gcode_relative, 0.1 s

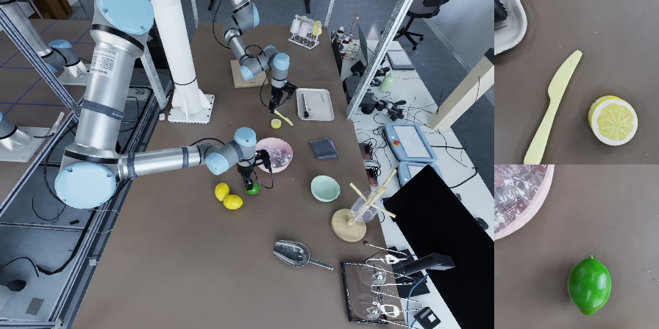R 379 -592 101, 0 0 -100, 32 -95 0, 76. L 517 -68 86, 0 1 -100, -41 -91 0, 78. Camera 421 -1127 1002, -4 57 -82, 100 7 0

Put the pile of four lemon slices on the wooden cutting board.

T1 G91 G1 X0.0 Y0.0 Z0.0 A0.0 B0.0 C0.0 S75.6
T2 G91 G1 X-0.7 Y-2.1 Z-1.6 A0.0 B-0.1 C-0.2 S77.8
